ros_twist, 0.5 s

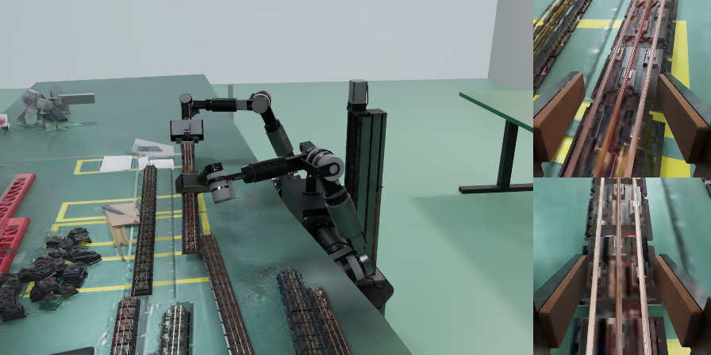R 537 -282 70, 7 76 -65, 100 -9 0, 39. L 572 177 75, 20 -80 -57, -98 -17 -12, 43. Base. Camera 723 2121 835, -20 -92 -34, -98 22 0

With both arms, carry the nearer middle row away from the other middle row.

right_twist: {linear: {x: -0.014, y: -0.054, z: 0.000}, angular: {x: 0.00, y: 0.00, z: 0.00}}
right_gripper: {position: 0.000}
left_twist: {linear: {x: -0.013, y: -0.054, z: 0.000}, angular: {x: 0.00, y: 0.00, z: 0.00}}
left_gripper: {position: 0.000}
cmd_vel: {linear: {x: 0.000, y: 0.000}, angular: {z: 0.000}}
